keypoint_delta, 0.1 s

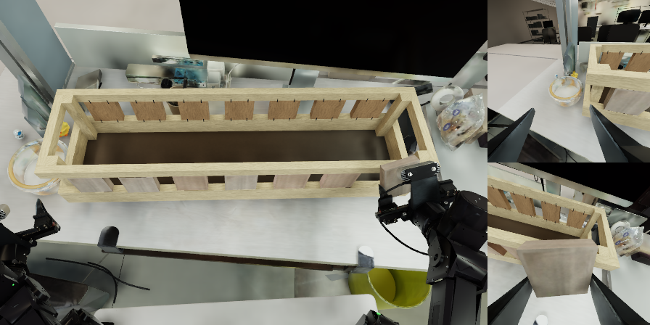R 359 667 298, -9 54 84, 96 -18 22, 77. L -460 707 243, -30 25 92, 95 1 31, 86. Camera 892, 3 89 46, 100 -3 0

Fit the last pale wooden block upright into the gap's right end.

R503532488543467528466487502 L500500500504500501496500499
